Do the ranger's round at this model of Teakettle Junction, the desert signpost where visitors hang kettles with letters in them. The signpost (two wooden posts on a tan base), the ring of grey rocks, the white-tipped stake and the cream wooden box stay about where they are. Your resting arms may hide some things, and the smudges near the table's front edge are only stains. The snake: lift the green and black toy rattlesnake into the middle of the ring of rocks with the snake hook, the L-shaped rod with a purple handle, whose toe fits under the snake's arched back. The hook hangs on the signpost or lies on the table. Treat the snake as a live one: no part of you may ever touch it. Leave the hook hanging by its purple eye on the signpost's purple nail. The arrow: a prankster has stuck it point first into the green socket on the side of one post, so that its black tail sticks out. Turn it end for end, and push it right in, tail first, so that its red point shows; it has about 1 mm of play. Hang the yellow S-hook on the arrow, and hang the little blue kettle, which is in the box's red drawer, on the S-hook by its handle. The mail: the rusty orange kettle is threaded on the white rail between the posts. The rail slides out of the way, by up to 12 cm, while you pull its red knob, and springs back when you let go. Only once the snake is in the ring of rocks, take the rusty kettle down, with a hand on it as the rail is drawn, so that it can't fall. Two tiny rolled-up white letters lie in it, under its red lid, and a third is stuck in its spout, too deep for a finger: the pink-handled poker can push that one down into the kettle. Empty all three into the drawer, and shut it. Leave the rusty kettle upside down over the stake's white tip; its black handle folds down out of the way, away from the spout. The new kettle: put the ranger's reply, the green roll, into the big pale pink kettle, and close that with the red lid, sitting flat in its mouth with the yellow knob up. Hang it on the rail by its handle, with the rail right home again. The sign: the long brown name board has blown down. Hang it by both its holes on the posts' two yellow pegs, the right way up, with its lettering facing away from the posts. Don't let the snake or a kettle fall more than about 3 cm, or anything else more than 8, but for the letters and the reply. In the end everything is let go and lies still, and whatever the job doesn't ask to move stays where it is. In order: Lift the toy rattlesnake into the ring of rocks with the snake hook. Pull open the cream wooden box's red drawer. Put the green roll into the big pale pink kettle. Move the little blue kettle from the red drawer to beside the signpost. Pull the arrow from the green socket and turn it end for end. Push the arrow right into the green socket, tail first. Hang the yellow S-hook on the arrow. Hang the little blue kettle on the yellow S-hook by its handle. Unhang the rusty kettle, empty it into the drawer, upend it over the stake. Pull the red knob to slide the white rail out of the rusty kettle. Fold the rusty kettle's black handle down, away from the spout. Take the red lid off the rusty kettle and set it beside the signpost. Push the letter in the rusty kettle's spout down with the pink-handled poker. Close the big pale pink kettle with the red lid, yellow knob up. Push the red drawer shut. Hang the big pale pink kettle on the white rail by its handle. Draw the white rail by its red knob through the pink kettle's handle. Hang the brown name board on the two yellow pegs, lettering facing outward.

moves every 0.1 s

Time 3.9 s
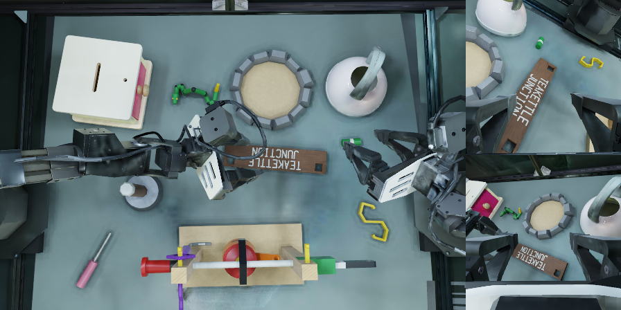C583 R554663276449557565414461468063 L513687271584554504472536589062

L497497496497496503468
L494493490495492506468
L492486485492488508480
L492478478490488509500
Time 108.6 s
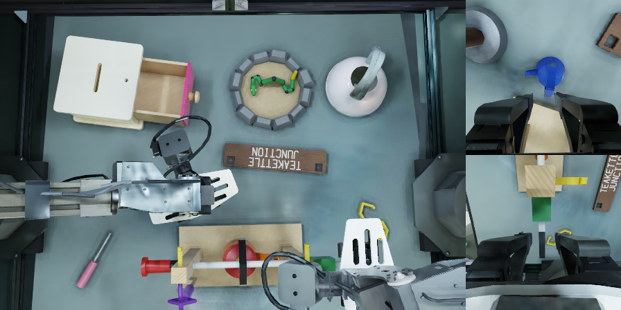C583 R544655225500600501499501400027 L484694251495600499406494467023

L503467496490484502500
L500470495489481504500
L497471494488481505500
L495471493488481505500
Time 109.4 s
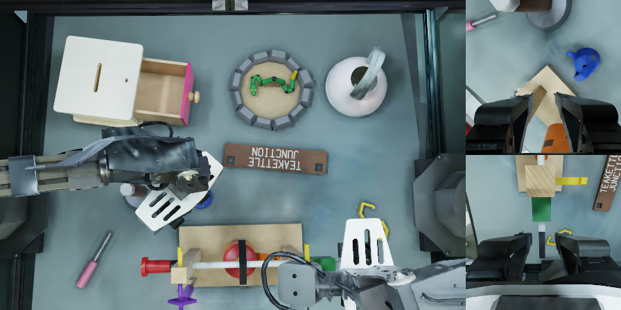C583 R544655225500600501499501400027 L478681245484594469431467435023

L493471492487481506500
L492473492487481506500
L490474491487481507500
R501507499 L489475491487481507500
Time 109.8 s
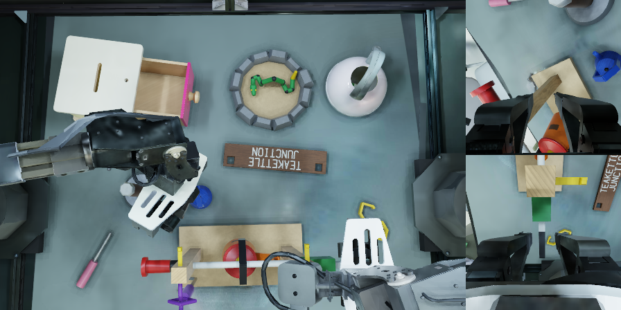C583 R544655225500600501499501400027 L475672241485586451453450427023

R500515499 L489475490487482508500
R501521499 L489476491487482508500
R502523499 L489476491487481508500
R501516499 L490476492487481508500
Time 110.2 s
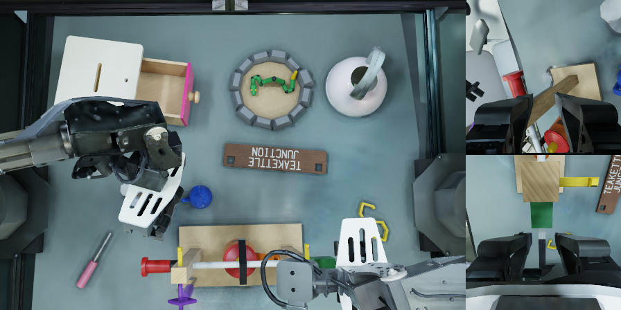C583 R544661225499600501499501400027 L472665238489576436475436427023

R501509499 L491477492486481508500
R501505499 L493480494487481508500
R502503499 L494483496487481508500
R502503499 L497491494491488505500
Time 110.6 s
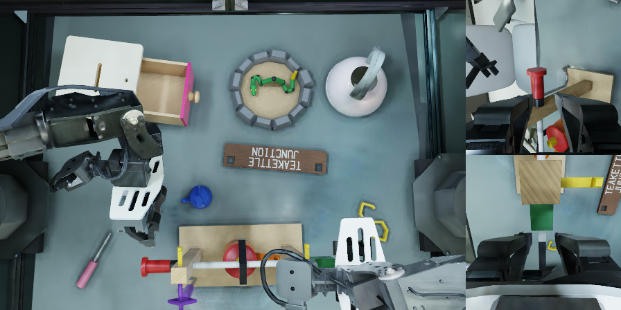C583 R544662225499600501499501400027 L469660236495567426495426433023

R502503499 L499498493495494501500
R501503499 L501502491497497500500
R501502499 L500501491
R501502499 L500501490
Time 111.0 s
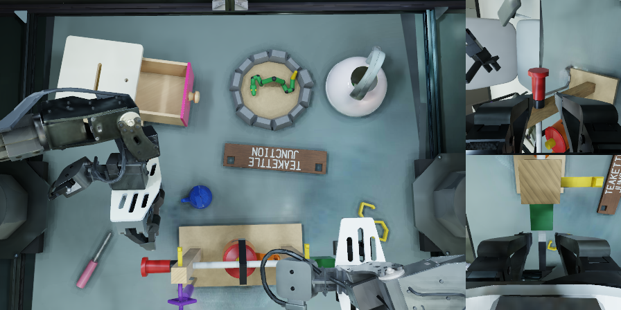C583 R544662225499600501499501400027 L469662234498565424500424435023

R501502499 L500501491
R501503499 L500502491
R501502499 L500500493
R501502499 L500498495
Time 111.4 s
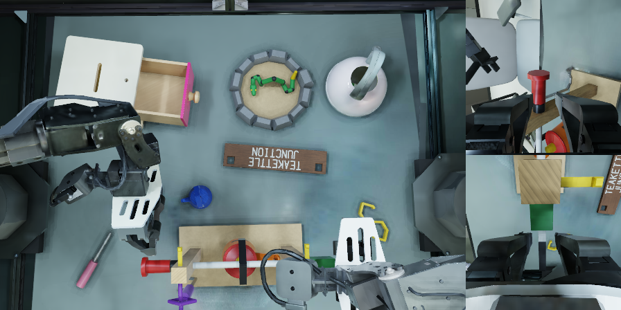C583 R544662225499600501499501400027 L469663232498565424501424435023

R501502499 L500496497
R501502499 L501496498
R501502499 L500496498
R501502499 L500496498
R501502499 L501496498
R501502499 L500496498
R501502499 L501496498
R501502499 L500496498
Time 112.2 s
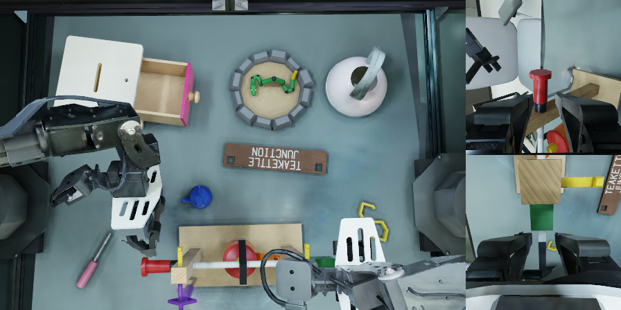C583 R544662225500600501499501400027 L469663232499564423500423436023

R501502499 L500498499
R501502499
hold
R501502499
R501502499500500499473
R501501499500500500473
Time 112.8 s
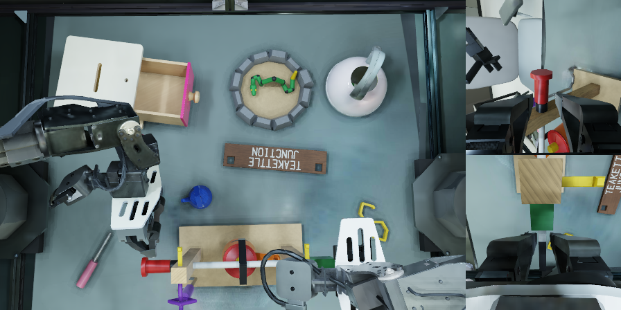C583 R544662225500600501499501400012 L469663232499564423500423436023

R501501499500500500485
R501501500500500500492
R500501500500500500492
R500501500500500500492
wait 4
R511501500
R522501500
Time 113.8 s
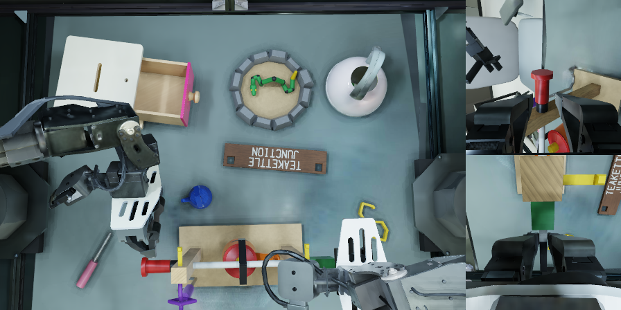C583 R545662225498600500499500400009 L469662232499564423501423436023

R520501500
R521500500
R519501501
R520501500
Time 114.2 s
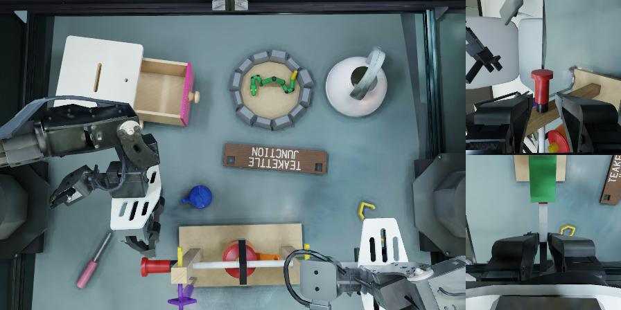C583 R552662225499600501499501400009 L469662232499564423500423436023

R514500500
R511499500
R510499500
R510499500
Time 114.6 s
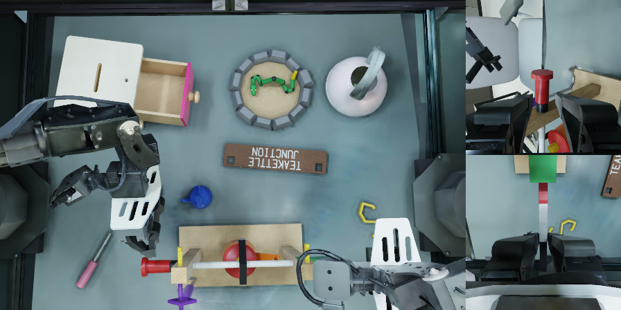C583 R556662225499600501499501400009 L469662232499564423500423436023

R510499500
R510499500
R510499500
R507499501
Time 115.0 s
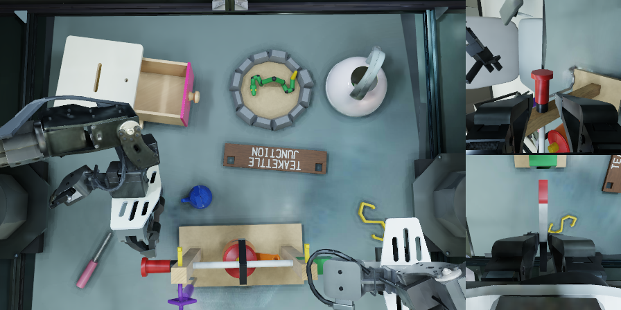C583 R559662225499600501499501400009 L469662232499564423500423436023

R504500501
R502500500
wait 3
R501500500500478499492
R501500500500455499492
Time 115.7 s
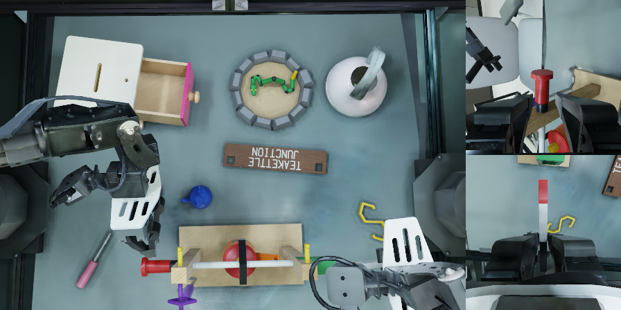C583 R560662225500600501516501401009 L469662232499564423500423436023

R500499499500442500492
R499499499500440500492
R499499499500440500492
R499500499500440500492
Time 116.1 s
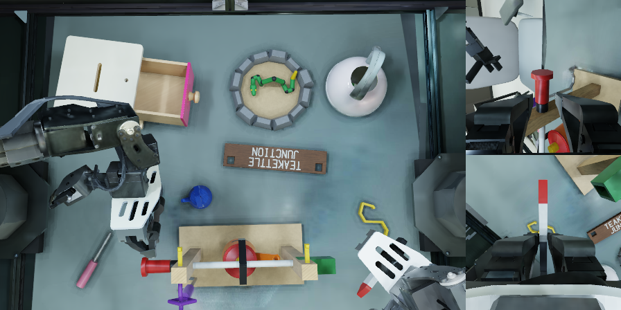C583 R560662225500600501580501441009 L469662232499564423500423436023

R499500499500439500492
R500500499500440500492
R501500499500440500492
R500500500500440500492
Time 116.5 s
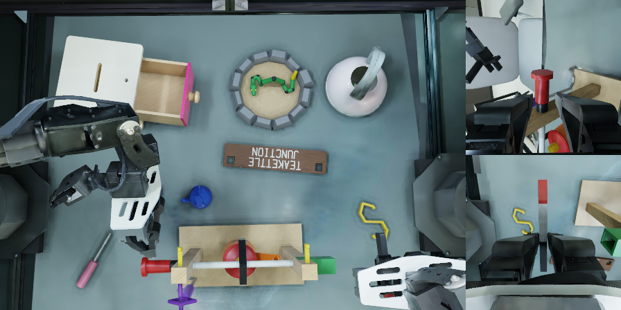C583 R560662225499600501599501515009 L469662232499564423500423436023

R501500500500439500492
R501501500501439499492
R501500500501440499492
R501501500501440499492
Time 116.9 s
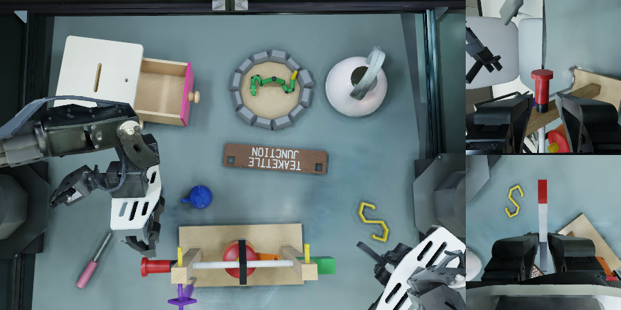C583 R560662225498600501559500581009 L469662232499564423500423436023

R502501500500440499492
R502501501500440499492
R501501501500462499492
R501501502500485499492
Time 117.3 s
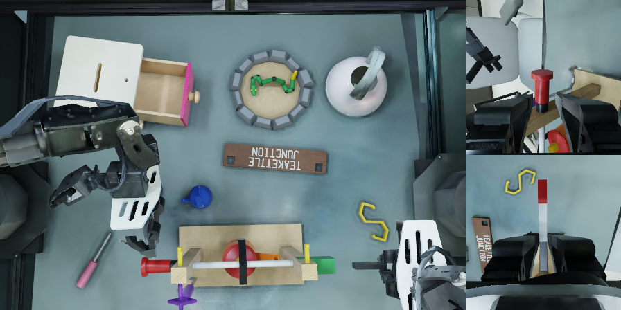C583 R560662224498600500502500600009 L469662232499564423500423436023

R501501502
R500501502
R500502502
R500501502
R500501502
R501501502
R500502502
R500502502
R500502502
R501501502
R501501502
R501501502
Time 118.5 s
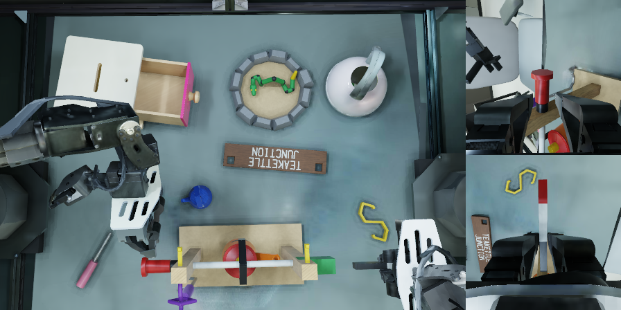C583 R560662224498600500500500600009 L469662232499564423500423436023

R500502502
R495500502
R490498501
R490498501
R489496499
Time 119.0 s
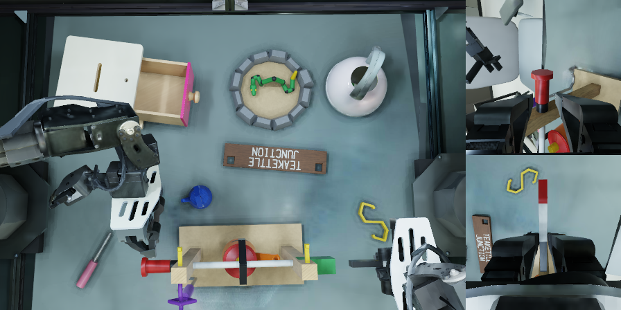C583 R559662225500600501500499600009 L469662232499564423500423436023

R489496499
R488495499
R488496500
R487496499
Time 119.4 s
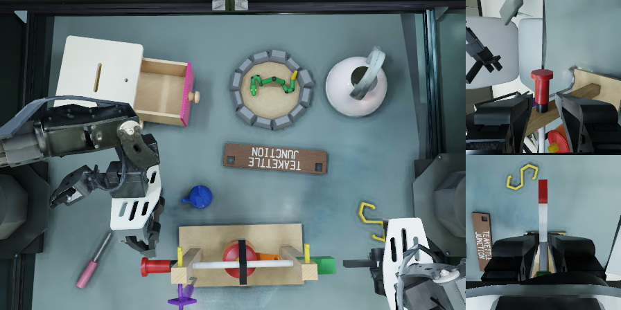C583 R557662225500600501500499600009 L469662232499564423500423436023

R487496499
R490495499
R493496499
R495496499
